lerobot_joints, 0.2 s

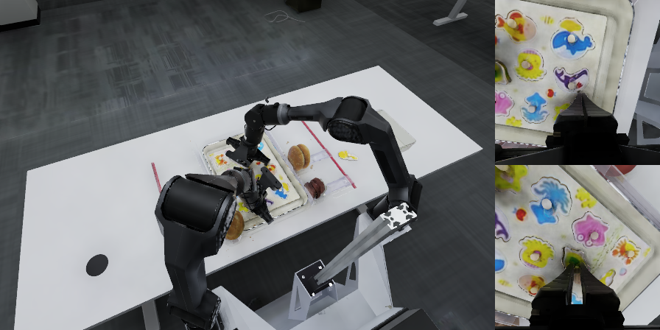R joints 35 133 -98 11 57 -94, 365 8 28, 3 11 -99, 84 54 9, 10. L joints -45 101 -45 -24 26 54, 197 39 25, 4 -26 -96, -99 -15 0, 0. Camera -97 217 748, 52 -24 -82, -43 -90 0
{"right_j1.pos": 35.4, "right_j2.pos": 133.0, "right_j3.pos": -98.1, "right_j4.pos": 11.1, "right_j5.pos": 56.8, "right_j6.pos": -94.4, "right_grip.pos": 10, "left_j1.pos": -45.1, "left_j2.pos": 101.1, "left_j3.pos": -44.9, "left_j4.pos": -24.4, "left_j5.pos": 25.7, "left_j6.pos": 53.6, "left_grip.pos": 0}

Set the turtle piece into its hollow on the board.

{"right_j1.pos": 35.5, "right_j2.pos": 133.2, "right_j3.pos": -97.7, "right_j4.pos": 10.7, "right_j5.pos": 56.2, "right_j6.pos": -94.6, "right_grip.pos": 0, "left_j1.pos": -45.2, "left_j2.pos": 101.8, "left_j3.pos": -44.5, "left_j4.pos": -23.4, "left_j5.pos": 25.4, "left_j6.pos": 52.7, "left_grip.pos": 0}
